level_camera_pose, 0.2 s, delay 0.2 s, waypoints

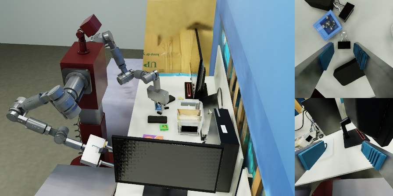R -159 1151 1136, 93 36 -9, -22 32 -92, 74. L 83 1266 1728, 11 98 14, 81 0 -59, 41. Camera 1314, 0 56 83, 100 0 0
R460788534593536491478532408074 L521816682511598514581500441041

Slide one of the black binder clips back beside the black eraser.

L521819682510598514581500441046
